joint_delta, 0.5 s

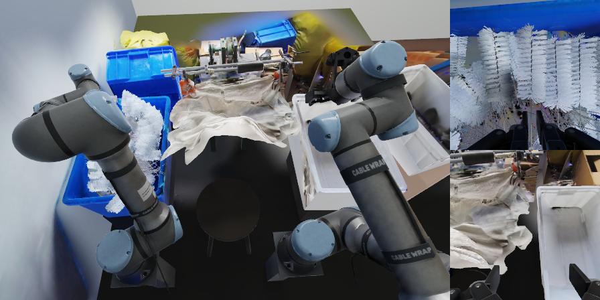R joints -73 -54 -112 -78 81 17, 376 -372 414, 47 -2 -88, -4 -100 1, 88. L joints -61 -115 -95 -60 90 -58, 606 484 86, 0 0 -100, 100 -6 0, 15. Camera -174 -28 994, 55 -2 -83, -5 -100 -1

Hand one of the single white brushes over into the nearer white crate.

L500498496509500505485
